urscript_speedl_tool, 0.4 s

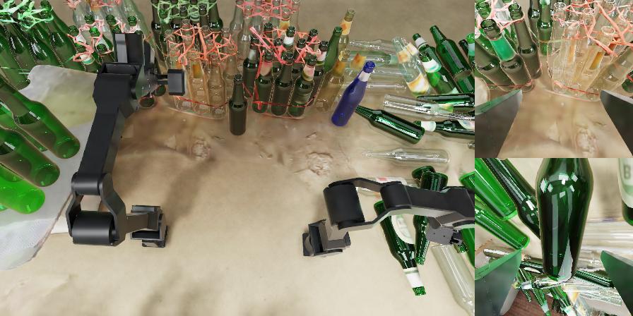R 553 726 255, 44 78 44, -88 29 37, 86. L -208 572 540, 3 67 74, 100 0 -3, 85. Camera 853, 2 88 47, 100 -2 0

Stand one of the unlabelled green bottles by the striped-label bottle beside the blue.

speedl(in_tool([0.009, 0.006, 0.040, 0.03, -0.01, 0.03]), a=5) # right
rq_move(0) # right
speedl(in_tool([0.000, 0.000, 0.000, 0.00, 0.00, 0.00]), a=5) # left
rq_move(2) # left
